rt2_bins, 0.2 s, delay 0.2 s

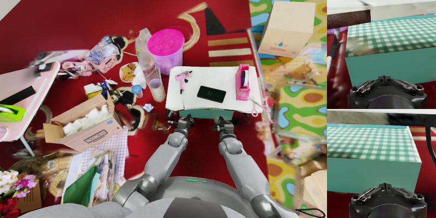R 600 -102 56, 82 10 -56, 12 -99 0, 0. L 599 82 56, 82 -12 -56, -14 -99 0, 0. Camera 118 4 1013, 46 23 -86, 17 -97 -17

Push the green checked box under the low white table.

0 108 126 139 128 128 130 157 108 132 137 127 128 129 157
